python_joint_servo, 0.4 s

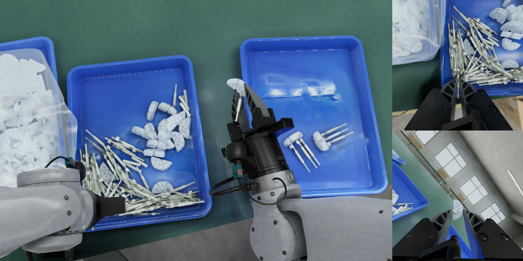R joints -45 -59 -26 -81 24 0 -79, 458 -79 139, 98 20 9, 6 -64 76, 19. L joints 28 -32 22 -114 -125 7 55, 284 190 34, 19 1 -98, 6 -100 0, 3. Camera 105 15 887, 36 -2 -93, -5 -100 0
right.servo_j([-0.790, -1.021, -0.454, -1.409, 0.424, -0.005, -1.382])
right.gripper.move(0.019)
left.servo_j([0.487, -0.561, 0.381, -1.996, -2.184, 0.130, 0.955])
left.gripper.move(0.003)

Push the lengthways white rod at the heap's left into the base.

right.gripper.move(0.000)
left.servo_j([0.462, -0.522, 0.375, -2.063, -2.199, 0.137, 0.992])
left.gripper.move(0.000)
